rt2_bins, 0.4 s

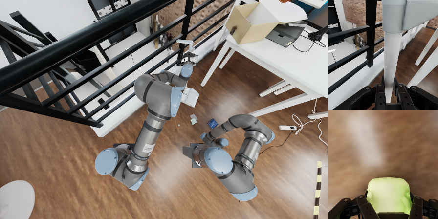R 88 -595 12, 0 0 -100, 92 39 0, 72. L 787 -242 612, 80 -26 -55, -21 -97 14, 21. Camera 78 -7 1322, 33 0 -94, -1 -100 0

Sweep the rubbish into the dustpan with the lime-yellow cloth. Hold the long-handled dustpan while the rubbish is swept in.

0 132 131 147 129 128 123 77 128 128 131 128 128 128 254
